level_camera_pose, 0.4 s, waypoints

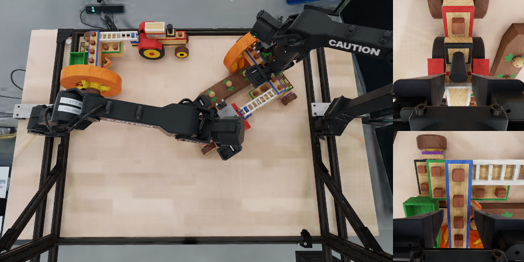R 234 704 330, -2 100 3, -84 0 -54, 44. L 79 687 155, 43 86 27, -53 1 84, 31. Camera 805, 0 98 20, 100 0 0
R558676332498600503416500446044 L520672289543586527447501584031

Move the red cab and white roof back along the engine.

R552651326490599507416495446046 L520672289543586526447501585000
